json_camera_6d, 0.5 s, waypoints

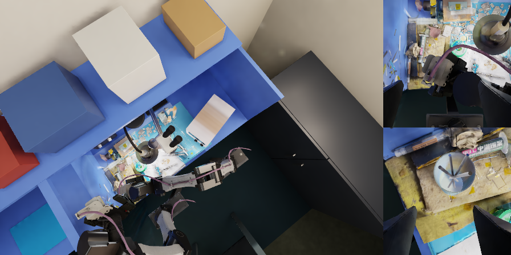R -315 338 988, -78 29 55, -24 -96 17, 66. L -301 291 702, -45 -51 73, 80 -59 9, 87. Camera 1139, 0 -16 -99
{"right": {"position": [-0.315, 0.338, 0.988], "rotation": [-0.578, 0.002, -0.816, -0.238, -0.957, 0.166], "gripper": 0.066}, "left": {"position": [-0.301, 0.291, 0.702], "rotation": [-0.385, -0.627, -0.677, 0.805, -0.587, 0.086], "gripper": 0.087}}

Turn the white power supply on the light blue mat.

{"right": {"position": [-0.306, 0.334, 0.982], "rotation": [-0.585, 0.000, -0.811, -0.232, -0.958, 0.166], "gripper": 0.066}, "left": {"position": [-0.301, 0.291, 0.702], "rotation": [-0.386, -0.627, -0.677, 0.805, -0.587, 0.085], "gripper": 0.087}}
